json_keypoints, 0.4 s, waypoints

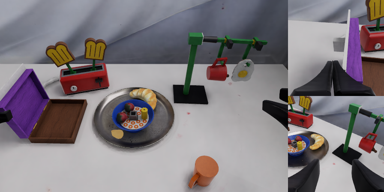R 265 -249 247, 82 47 -32, 53 -84 10, 41. L 353 380 159, 93 13 -35, 13 -99 -3, 0. Camera 17 -5 497, 73 0 -68, -1 -100 -1
{"right": {"points": [166.5, -306.2, 285.6, 248.6, -223.4, 243.8, 280.9, -275.3, 249.6]}, "left": {"points": [242.2, 363.8, 201.3, 354.7, 370.0, 158.9, 352.1, 389.8, 159.6]}}

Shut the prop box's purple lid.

{"right": {"points": [167.6, -307.2, 285.4, 249.0, -223.4, 243.8, 282.0, -276.3, 248.8]}, "left": {"points": [237.0, 306.2, 204.4, 349.1, 289.3, 163.8, 350.6, 309.2, 164.6]}}
